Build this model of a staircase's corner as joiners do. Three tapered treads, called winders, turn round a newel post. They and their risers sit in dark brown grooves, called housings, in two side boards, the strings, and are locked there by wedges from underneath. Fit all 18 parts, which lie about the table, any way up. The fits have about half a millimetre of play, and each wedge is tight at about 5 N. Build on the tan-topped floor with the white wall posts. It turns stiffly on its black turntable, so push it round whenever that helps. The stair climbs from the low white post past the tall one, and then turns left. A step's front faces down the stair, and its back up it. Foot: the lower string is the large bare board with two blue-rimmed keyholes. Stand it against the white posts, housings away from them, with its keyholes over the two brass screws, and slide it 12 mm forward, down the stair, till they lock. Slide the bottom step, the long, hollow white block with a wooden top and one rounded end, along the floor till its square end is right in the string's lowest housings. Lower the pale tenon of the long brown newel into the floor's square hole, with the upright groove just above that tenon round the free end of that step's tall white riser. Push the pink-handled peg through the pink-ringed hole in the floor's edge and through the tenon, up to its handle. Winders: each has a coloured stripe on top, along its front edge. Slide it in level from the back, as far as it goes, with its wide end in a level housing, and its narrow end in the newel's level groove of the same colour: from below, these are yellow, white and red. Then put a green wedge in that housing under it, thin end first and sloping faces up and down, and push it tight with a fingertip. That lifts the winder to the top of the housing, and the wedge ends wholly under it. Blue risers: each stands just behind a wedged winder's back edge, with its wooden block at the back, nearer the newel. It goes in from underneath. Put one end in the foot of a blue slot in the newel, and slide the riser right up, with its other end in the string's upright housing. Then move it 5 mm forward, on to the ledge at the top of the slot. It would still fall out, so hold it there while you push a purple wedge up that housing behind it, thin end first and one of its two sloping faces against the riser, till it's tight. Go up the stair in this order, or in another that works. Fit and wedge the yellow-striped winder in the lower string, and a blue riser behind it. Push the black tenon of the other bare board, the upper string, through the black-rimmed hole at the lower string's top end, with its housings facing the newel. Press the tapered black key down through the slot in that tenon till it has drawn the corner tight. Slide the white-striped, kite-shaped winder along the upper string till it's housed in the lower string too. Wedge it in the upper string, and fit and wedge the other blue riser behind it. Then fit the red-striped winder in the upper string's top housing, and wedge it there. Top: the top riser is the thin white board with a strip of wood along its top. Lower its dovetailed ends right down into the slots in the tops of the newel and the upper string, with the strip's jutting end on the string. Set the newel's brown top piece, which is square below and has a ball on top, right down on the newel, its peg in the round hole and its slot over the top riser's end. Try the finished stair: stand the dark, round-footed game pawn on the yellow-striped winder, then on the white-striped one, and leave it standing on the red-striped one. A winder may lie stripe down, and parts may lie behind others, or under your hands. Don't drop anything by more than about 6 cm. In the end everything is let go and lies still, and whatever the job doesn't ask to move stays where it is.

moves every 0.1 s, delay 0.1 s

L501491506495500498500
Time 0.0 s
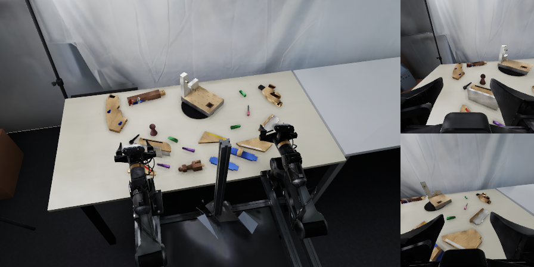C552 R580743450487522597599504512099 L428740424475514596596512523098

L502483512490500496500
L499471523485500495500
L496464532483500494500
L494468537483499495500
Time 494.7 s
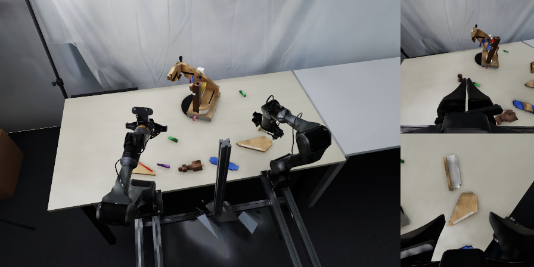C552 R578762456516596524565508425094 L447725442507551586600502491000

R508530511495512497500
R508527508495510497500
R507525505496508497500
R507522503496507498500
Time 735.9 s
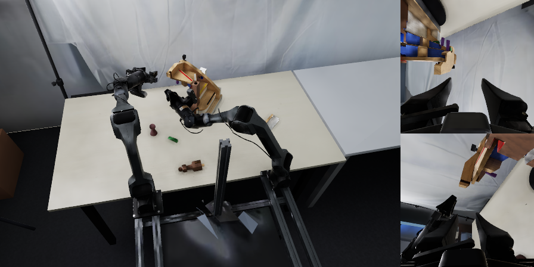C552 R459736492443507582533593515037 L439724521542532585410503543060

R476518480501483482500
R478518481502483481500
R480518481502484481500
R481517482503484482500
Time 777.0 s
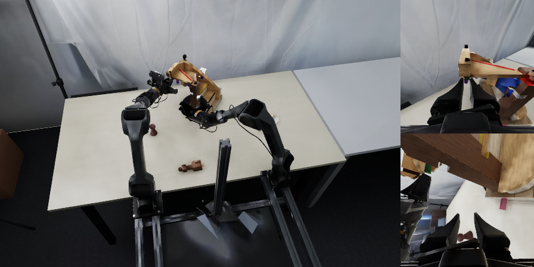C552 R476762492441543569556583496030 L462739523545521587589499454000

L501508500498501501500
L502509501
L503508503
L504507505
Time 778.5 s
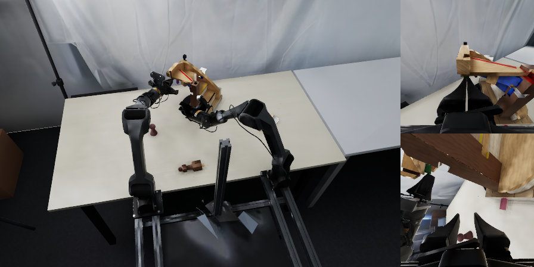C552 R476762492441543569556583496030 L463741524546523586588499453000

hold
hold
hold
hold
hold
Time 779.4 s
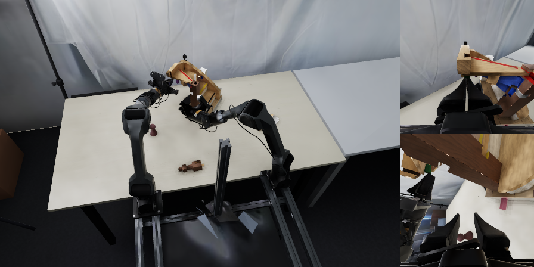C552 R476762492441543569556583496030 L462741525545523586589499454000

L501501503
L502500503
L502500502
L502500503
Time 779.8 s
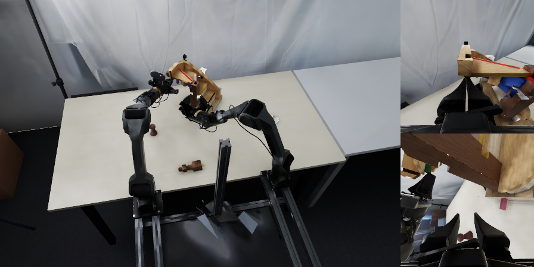C552 R476762492441543569556583496030 L462741525545523586589499454000

L502500503
L500500500
hold
hold
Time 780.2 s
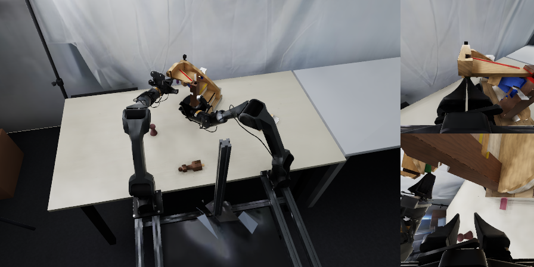C552 R476762492441543569556583496030 L462741525545523586589499454000

hold
R510501498503499496470 L496500493
R519501496506499491470 L492499485
R532503493509498485485 L488494474501499501500
R540502493512497482500 L485485467502498501500
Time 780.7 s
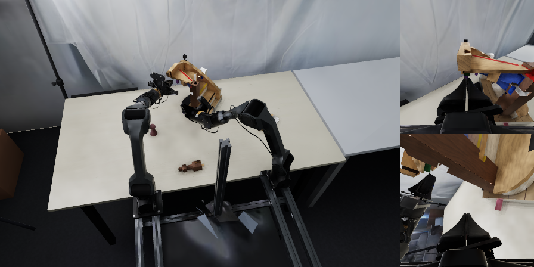C552 R481763491443544570563578502000 L461743521545526586589499454000

R541502494511497483500 L485475464503497501500
R539502495510498484500 L486470464504495501500
R534501495509498486500 L488471467504495501500
R533501494509498486500 L488474466503494502500
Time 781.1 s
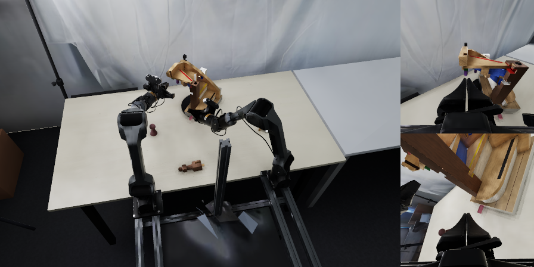C552 R492764488448546572575565512000 L458736511542524588590501457000

R534501494508499486500 L486478464502493502500
R534501495508499487500 L486482463501493502500
R535502494508499487500 L486485462501492502500
R536502494507499486500 L486487460501492502500
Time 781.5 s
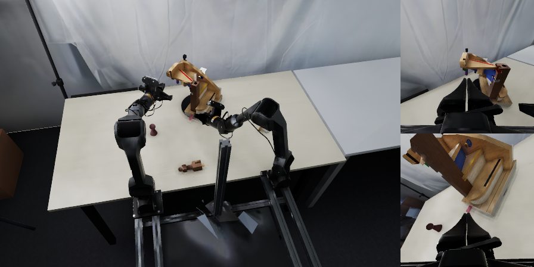C552 R503765485453547575584549521000 L454727498535523591593505463000

R534502493507498486500 L486489460501492502500
R532504495507498486500 L486492459500492502500
R532506496507498485500 L485495458500492502500
R529506498507498486500 L486497461500492502500
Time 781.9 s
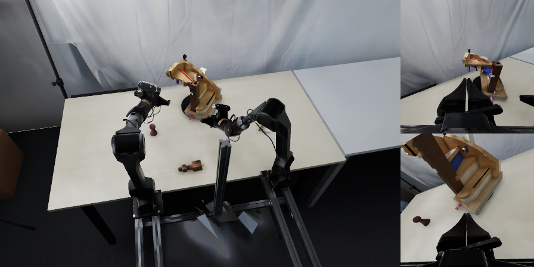C552 R512767483458549577590533528000 L451723485527523594595508470000

R522515507508498484500 L481495463500488503500
R517523517508497482500 L476493465500485503500
R511531524508496481500 L475493465497482503500
R505534527507496482500 L478496464494483501500
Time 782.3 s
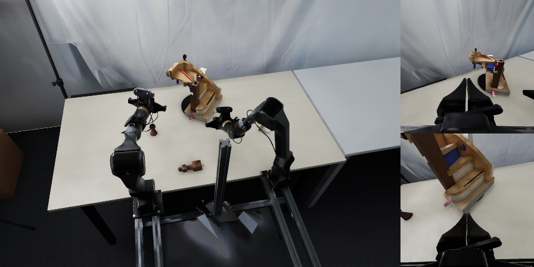C552 R518773486465550579593512534000 L444719473512523597598512485000

R501523521505497488500 L485500473493488500500
R497516520503498494500 L490507470490491498500
R494513522502499497500 L495512464488492497500
R494511520 L496512465488494497500
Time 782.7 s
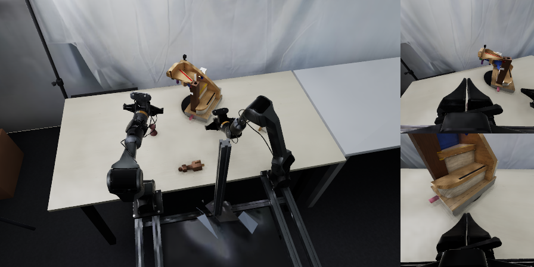C552 R518780493467551580593501537000 L440718465500529596599512497000

R493507516 L502516464487498496500
R492504512 L509520462486502494500
R491503510 L513520463486503494500
R488499506501498500500 L518520464486506495500
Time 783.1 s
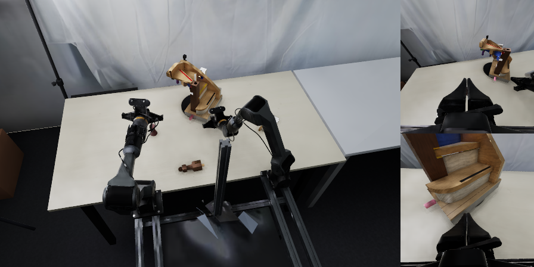C552 R514782498467549581592500538000 L441722452499544590600505499000

R485495503502497501500 L521520464487508495500
R478488501504494502500 L516514475491507497500
R472482500506492503500 L510510487495504498500
R470480500507492503500 L504505495
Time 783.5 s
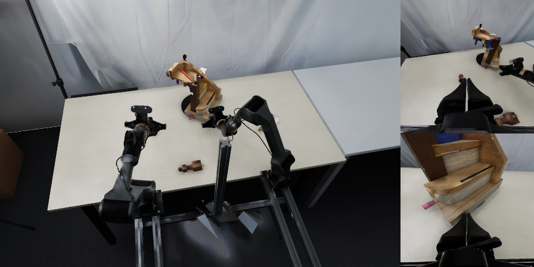C552 R514783499467549581593500538000 L446725443506552585600501492000

R468479500507491503500 L502504498
R468479500507491503500 L501504498
R469479500507491503500 L501504498
R466478499507492503500 L500504498
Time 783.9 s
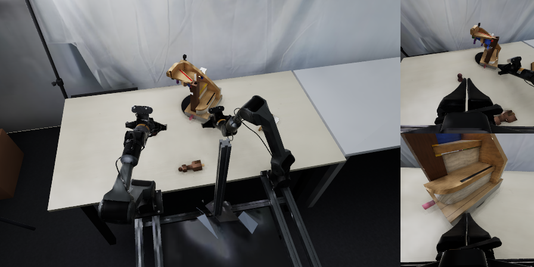C552 R514783499467549581593500538000 L447725443507552585600501492000

R463478499507492504500 L500504498
R458477498507492504500 L500504498
R454476498507493505500 L500504498
R451475498508493505500 L500504498
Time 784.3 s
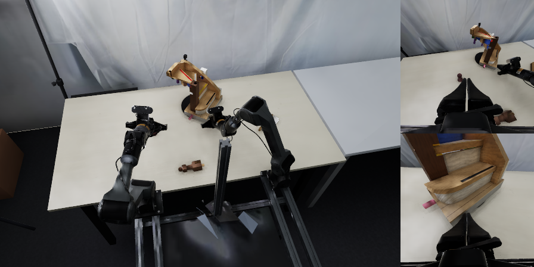C552 R512783498468550581593499537000 L447725443507552585600500492000

R450473499508493505500 L499504498
R450472502508495505500 L499504498
R452471505508496506500 L499504498
R455471509509499506500 L500504498
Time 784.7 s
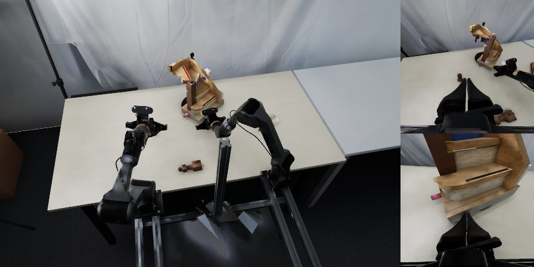C552 R503783495466550580592499540000 L447725443507552585600501492000

R459470512509500506500 L500504498
R469471513508501506500 L499504499
R475471515508502506500 L499504499
R479471517507503506500 L499504498
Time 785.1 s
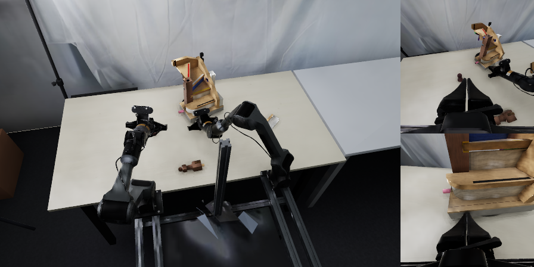C552 R495783495465549580591498540000 L447725443507552585600501492000

R481472518507503506500 L500504498
R483472518507503506500 L500503499
R485472519507503506500 L499504499
R487472521507504505500 L499504498
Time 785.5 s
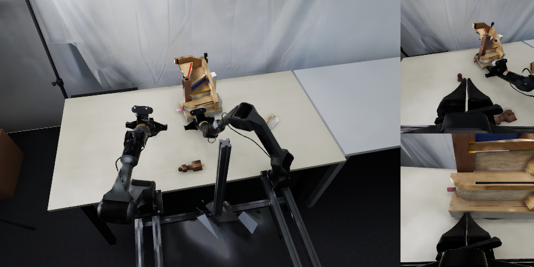C552 R491783496466549580592499540000 L447725443507552585600501492000

R488472522507504505500 L499504498
R490473521508504505500 L500504499
R494473520508504505500 L500503499
R498473520507504505500 L499503498
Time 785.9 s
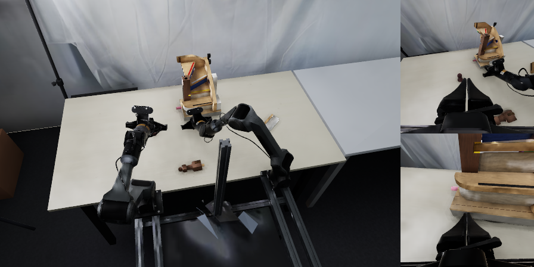C552 R487783497466549580592499539000 L447725443507552585600501492000

R500474519507504505500 L499504498
R501474519507504505500 L499504499
R501474519507504505500 L499503499
R501474519507504505500 L500503499
R501474519507504505500 L500503499
R501474519507504505500 L500503499
R501474519507504505500 L499503499
R501474519507504505500 L499503499
R501474519507504505500 L499503499
R501474519507504505500 L500503499
R501474519507504505500 L500503499
R501475519507504505500 L500503499
R501474519507504505500 L499503499
R501474519507504505500 L499503499
R501474519507504505500 L499503499
R501474519507504505500 L500503499
R501474519507504505500 L500503499
R501474519507504505500 L500503499
R501474519507504505500 L499503499
R501474519507504505500 L499502499
R501474519507504505500 L500502499
R501474519507504505500 L500502499
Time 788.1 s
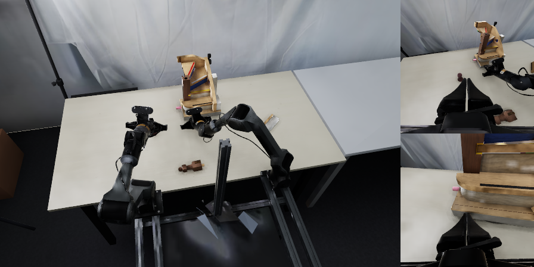C552 R487783497466549581592498539000 L447726443507553585600501491000

R501474519507504505500 L500502499
R503484507503503504500 L499502499
R504493495500502503500 L499502499
R505502484497500501500 L500502499
R505504484496500501500 L500502499
R516499482493500502532 L500502499
R527488483492501505532 L499502499
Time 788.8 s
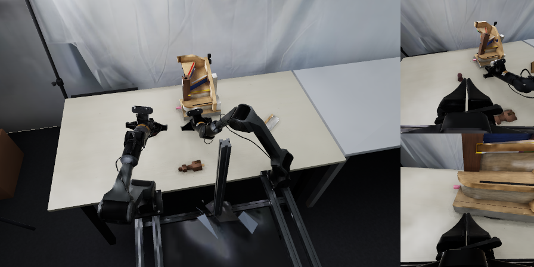C552 R489783493466550579592500540010 L447726443507553585600501491000

R525487487493501505522 L499502499
R528487490492502506500 L500502499
R533487489490502506500 L500502499
R538487487489502506500 L500502499
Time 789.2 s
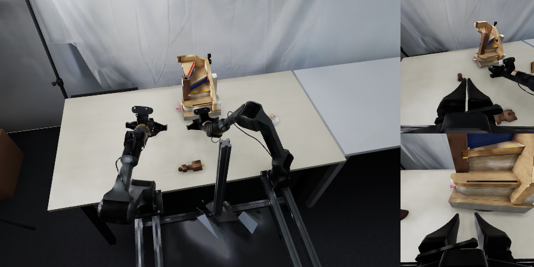C552 R496778489464553577592507538032 L447726443507553585600501491000

R540489484489503506500 L500502499
R540491482489503505500 L500502499
R539493480489503505500 L500502499
R541497480487504505500 L500502499
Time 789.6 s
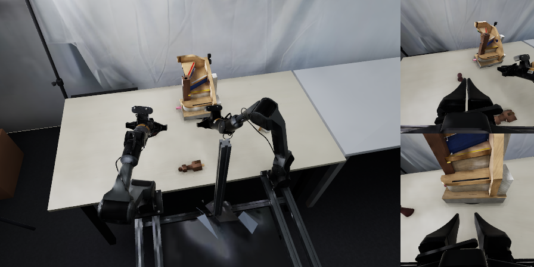C552 R509773485463559572593517534032 L447726443507553585600501492000

R542500480486505505500 L500502499
R533502484488504503500 L500502499
R527505494486506503500 L500502499
R525507503483507504500 L500502499
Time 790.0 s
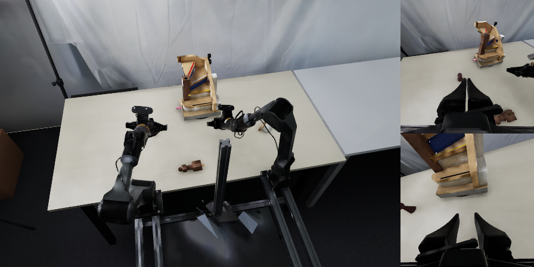C552 R521772480464567565593526525032 L447726443507553585600501492000

R527508510480510504500 L500502499
R527506513479511504500 L500502499
R530504514480511503500
R533505512480512503500
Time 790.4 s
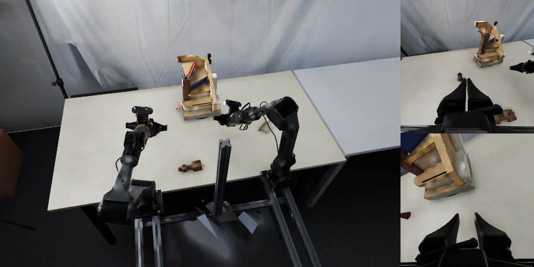C552 R529773484467576555594533511032 L447726442507553585600501492000

R538505509479514502500
R541506507479515500500
R544505504480515499500
R546504501480515499500
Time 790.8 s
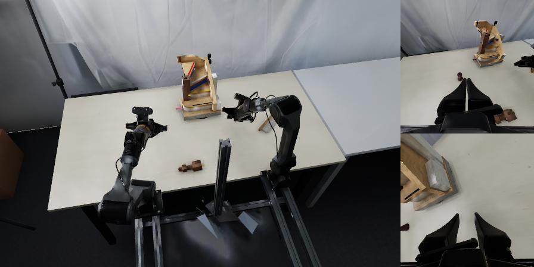C552 R543773489474587542593535486032 L447726442507553584600501492000

R533504498485510499500
R533503496486510499500
R537502495485512498500
R532502495487511498500
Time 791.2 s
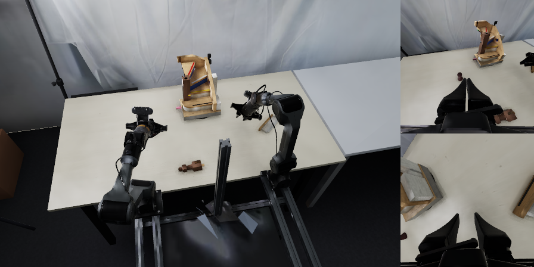C552 R555773489479593532590530470032 L447726442507553584600501492000

R534501493487512498500
R538500491486512498500
R533500491488511499500
R534499489487512498500
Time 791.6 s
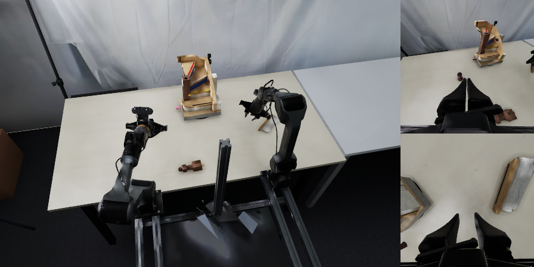C552 R565773489484596524587525457032 L447726442507553584600501492000

R533499488487512498500
R533498488488512498500
R521500490491508499500
R517503490492507499500
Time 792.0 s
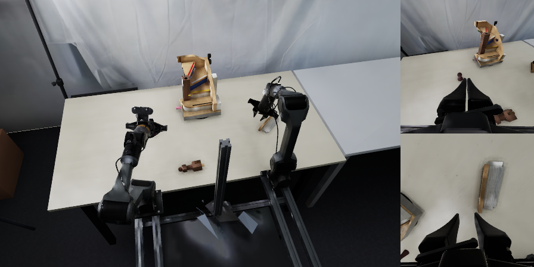C552 R575771487489598515581518445032 L447726442507553585600501492000

R516505491492506499500
R517506490492507499500
R515505490493506499500
R510504492495505499500
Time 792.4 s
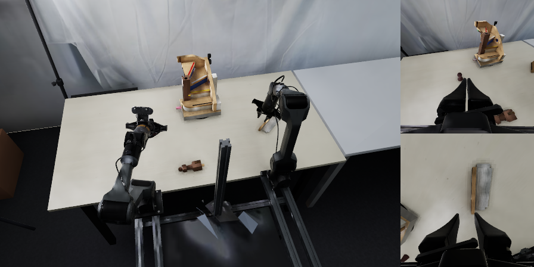C552 R580772485491599511578514440032 L447726442507553585600501492000

R506506494496503500500
R503508495496502500500
R502510496497502500500
R502511495497502500500
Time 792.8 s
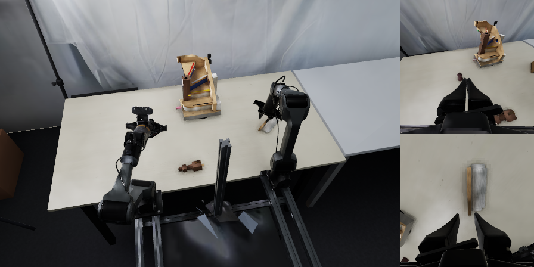C552 R582773485492599509577512438032 L447726442507553585600501492000

R502511496497502500500
R501509495497502500500
R501507494497502500500
R501505494
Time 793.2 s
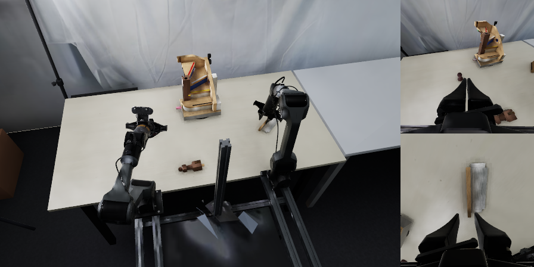C552 R582775485492599508577512437032 L447726442507553585600501492000

R501505494
R501505494
R501505494
R501504494
R501504494
R501504495
R501503496
R501503496
R501503496
R501502496
R501502496
R501502496
R501502496
R501503496
R501502496
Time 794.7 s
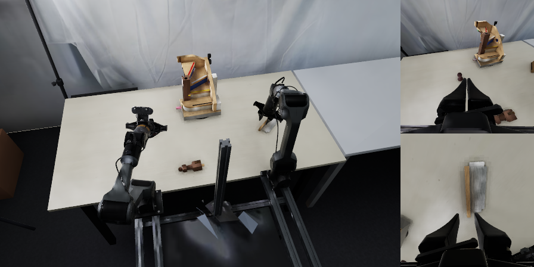C552 R582776484492599507576511436032 L447726442507553585600501492000

R501502497
R500501498
R500501498
R500501498
R501501498
R501501498
R500501498
R500507499
R500514500
R500518501
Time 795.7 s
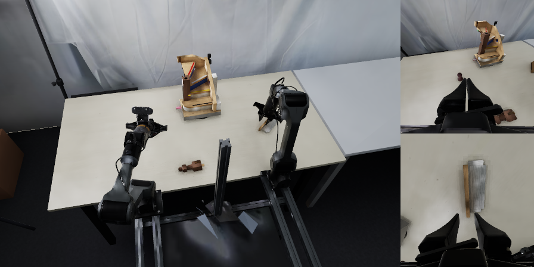C552 R582777484492599506576510436032 L447726442507553585600501492000

R500517502
R499514502
R499511501
R498509501
